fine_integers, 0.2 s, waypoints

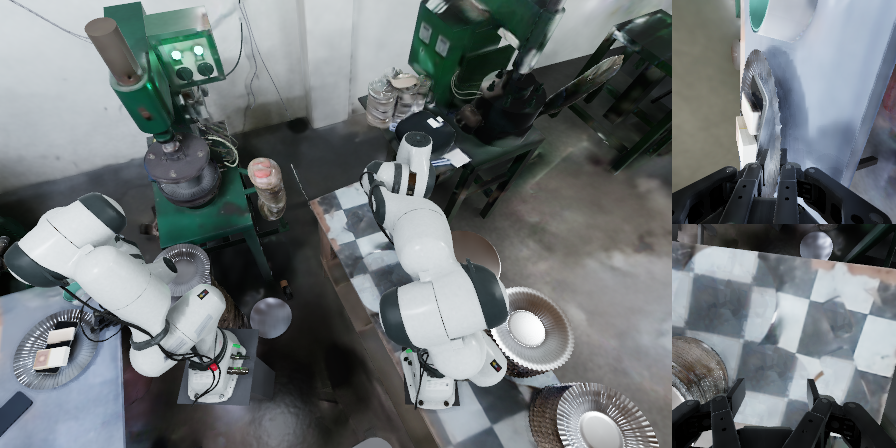R 444 -241 217, 0 0 -100, 82 57 0, 70. L 54 770 23, -52 75 -41, 21 -35 -91, 16. Camera -193 -41 1245, 49 1 -87, 3 -100 1
44364,-24062,21712,14578,27790,4,7012,5378,76966,2256,-19297,-5747,4145,1627

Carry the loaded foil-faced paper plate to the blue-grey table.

44367,-24072,21714,14576,27783,11,6990,5259,77027,1749,-19333,-5681,4244,1637
